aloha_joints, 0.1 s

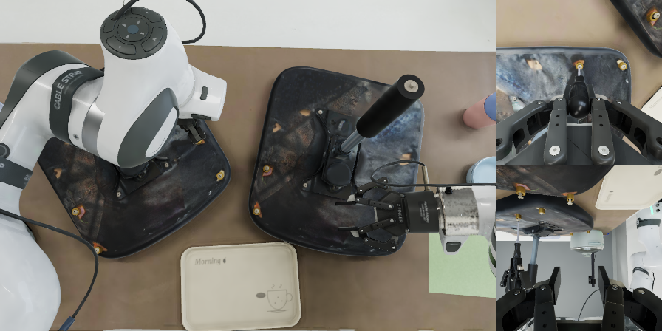R joints -7 -9 5 -134 68 100 56, 449 -181 238, -7 91 -42, -100 -7 1, 45. L joints -22 27 -7 -72 3 99 31, 639 135 220, 0 1 -100, -84 -55 0, 26. Camera 450 15 874, 15 -1 -99, 1 -100 1
[-0.387, 0.467, -0.124, -1.255, 0.059, 1.720, 0.540, 0.30, -0.114, -0.156, 0.084, -2.342, 1.178, 1.740, 0.979, 0.52]

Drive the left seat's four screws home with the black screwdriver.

[-0.385, 0.485, -0.126, -1.226, 0.051, 1.705, 0.542, 0.00, -0.114, -0.156, 0.084, -2.342, 1.178, 1.740, 0.979, 0.52]
